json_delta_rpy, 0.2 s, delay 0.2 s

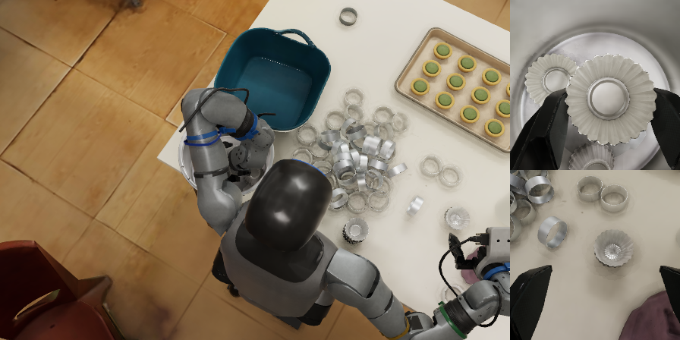R 220 -343 119, 67 41 -62, 47 -88 -7, 82. L 122 222 70, -8 51 -85, 86 47 20, 53. Camera -187 -41 1183, 29 15 -94, 47 -88 0

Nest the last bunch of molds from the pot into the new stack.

{"left": {"position": {"x": 13.8, "y": -32.3, "z": 37.0}, "rotation": {"roll": -4.1, "pitch": -0.4, "yaw": 9.0}, "grip": 0.15}}
